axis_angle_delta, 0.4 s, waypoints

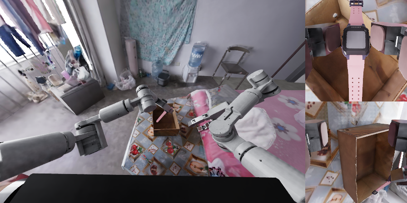R 460 -311 231, 2 60 -80, 2 80 60, 101. L 650 -132 219, 42 -42 -81, -71 -71 0, 41. Base. Camera 60 1 894, 71 1 -70, 1 -100 0

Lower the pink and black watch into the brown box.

right position: 0.0 0.0 0.0; rotation: -0.28 -0.83 0.49 0.1; gripper: 10.1
left position: 1.3 -0.1 -11.0; rotation: 0.84 -0.17 0.52 2.4; gripper: 4.0
base: 0.0 0.0 0.0
